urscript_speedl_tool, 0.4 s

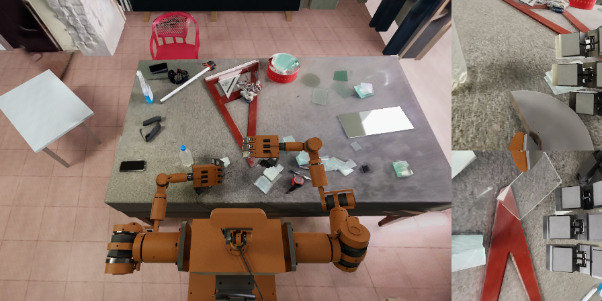R 163 1214 626, 10 97 21, 62 10 -78, 33, tips -134 -52 132, -145 -103 127, -108 -120 125, -86 -144 112. L -121 1338 578, -35 74 58, 63 -26 73, 49, tips -131 57 132, -159 129 123, -115 139 127, -91 163 116. Camera 1374, -1 87 49, 100 1 0

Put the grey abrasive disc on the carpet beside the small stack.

speedl(in_tool([0.000, 0.000, 0.000, 0.00, 0.00, 0.00]), a=5) # right
rq_move(183) # right
set_thumb([0.000, 0.000, 0.000]) # right
set_index([0.000, 0.000, 0.000]) # right
set_middle([0.000, 0.000, 0.000]) # right
set_ring([0.000, 0.000, 0.000]) # right
speedl(in_tool([-0.007, -0.002, 0.006, 0.00, 0.00, 0.00]), a=5) # left
rq_move(154) # left
set_thumb([0.000, 0.000, 0.000]) # left
set_index([0.000, 0.000, 0.000]) # left
set_middle([0.000, 0.000, 0.000]) # left
set_ring([0.000, 0.000, 0.000]) # left
